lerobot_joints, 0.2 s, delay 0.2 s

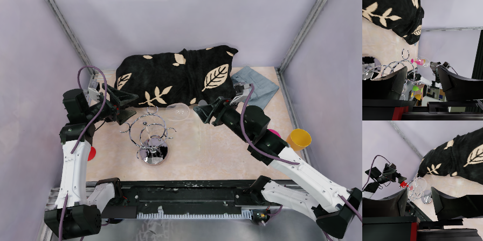R joints 43 52 51 -3 3 38, 246 -66 352, 77 64 -7, 46 -62 -63, 67. L joints 9 56 57 -25 51 -63, 278 194 333, 70 -66 -27, 9 -29 95, 88. Camera -155 -8 959, 50 3 -87, 0 -100 -3
{"right_j1.pos": 43.1, "right_j2.pos": 51.5, "right_j3.pos": 50.6, "right_j4.pos": -2.9, "right_j5.pos": 3.4, "right_j6.pos": 37.9, "right_grip.pos": 75, "left_j1.pos": 9.2, "left_j2.pos": 55.9, "left_j3.pos": 57.3, "left_j4.pos": -25.2, "left_j5.pos": 50.7, "left_j6.pos": -63.3, "left_grip.pos": 99}

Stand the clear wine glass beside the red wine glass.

{"right_j1.pos": 43.9, "right_j2.pos": 50.2, "right_j3.pos": 41.2, "right_j4.pos": 26.5, "right_j5.pos": 11.3, "right_j6.pos": 56.8, "right_grip.pos": 55, "left_j1.pos": -1.5, "left_j2.pos": 62.2, "left_j3.pos": 59.9, "left_j4.pos": -1.9, "left_j5.pos": 58.5, "left_j6.pos": -85.0, "left_grip.pos": 100}
